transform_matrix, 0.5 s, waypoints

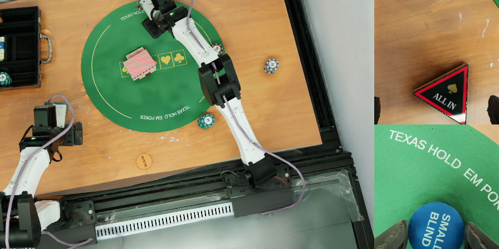R 585 -72 29, 42 31 -85, 58 -81 -1, 46. L 264 261 45, 40 -8 -91, -20 -98 0, 89. Camera -138 -54 1417, 25 -5 -97, -18 -98 0
right matrix: 0.694 0.584 0.420 0.585 0.495 -0.811 0.310 -0.072 0.523 -0.007 -0.853 0.029; gripper: 0.046
left matrix: 0.893 -0.196 0.405 0.264 -0.177 -0.981 -0.083 0.261 0.413 0.003 -0.911 0.045; gripper: 0.089

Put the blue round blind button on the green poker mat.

right matrix: 0.678 0.598 0.427 0.589 0.503 -0.801 0.324 -0.074 0.535 -0.005 -0.845 0.017; gripper: 0.034
left matrix: 0.893 -0.211 0.396 0.262 -0.194 -0.977 -0.085 0.260 0.405 -0.001 -0.914 0.043
